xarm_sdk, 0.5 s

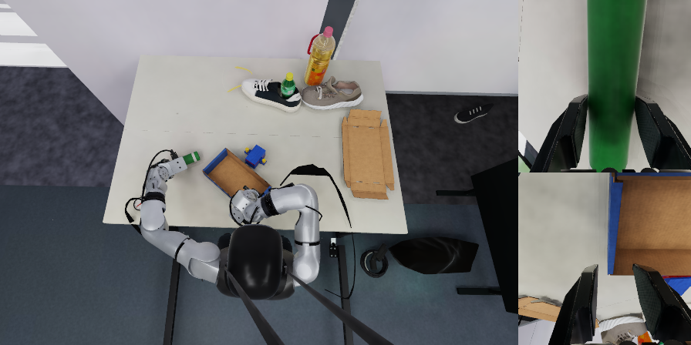R 227 7 103, 28 -23 -93, 61 79 -1, 30. L 350 363 25, 52 6 -85, -76 -42 -50, 40. Camera 14 4 1000, 33 0 -95, 6 -100 2
right.set_servo_cartesian([227.2, 7.4, 103.4, -179.1, 20.9, 142.9])
right.set_gripper_position(307)
left.set_servo_cartesian([350.3, 362.6, 25.1, -149.7, -10.2, -67.1])
left.set_gripper_position(411)

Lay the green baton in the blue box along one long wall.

right.set_servo_cartesian([226.0, 8.4, 115.9, -179.4, 20.3, 142.2])
right.set_gripper_position(309)
left.set_servo_cartesian([350.3, 362.3, 25.0, -149.8, -10.2, -67.3])
left.set_gripper_position(0)
